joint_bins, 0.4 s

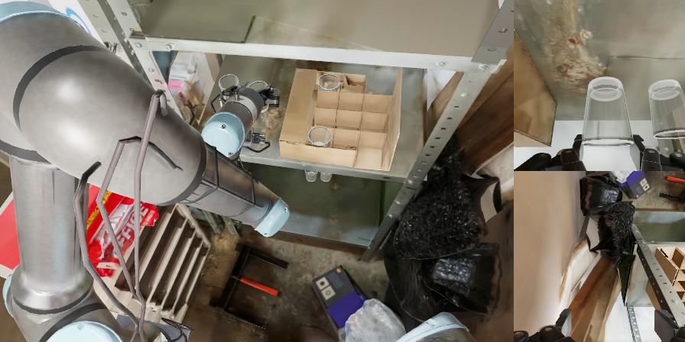R joints 44 -127 110 -95 -69 -42, 376 -370 425, 50 0 -87, 0 100 0, 87. L joints 57 -55 126 -216 -62 -18, 662 189 89, 86 1 -50, 0 100 1, 53. Camera 72 -1 751, 46 19 -87, 20 -97 -11

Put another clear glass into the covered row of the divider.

128 128 128 128 128 128 255 125 116 126 143 131 126 40
